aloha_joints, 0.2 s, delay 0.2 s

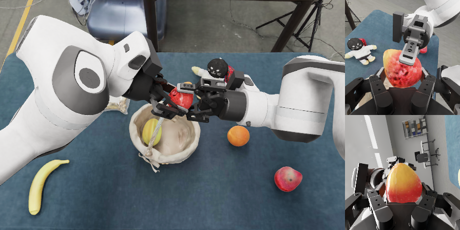R joints 29 -3 -35 -152 91 81 -93, 388 -27 350, 4 98 17, -19 18 -97, 69. L joints -21 -24 0 -147 -55 129 34, 389 -23 342, 5 -70 -72, -92 -31 25, 65. Camera 120 -20 859, 41 1 -91, 2 -100 -1
[-0.367, -0.424, -0.003, -2.569, -0.968, 2.259, 0.595, 0.76, 0.510, -0.045, -0.617, -2.651, 1.583, 1.409, -1.617, 0.81]

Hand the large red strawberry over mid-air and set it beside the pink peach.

[-0.368, -0.422, -0.002, -2.569, -0.966, 2.256, 0.592, 0.30, 0.509, -0.031, -0.615, -2.641, 1.582, 1.396, -1.618, 0.20]
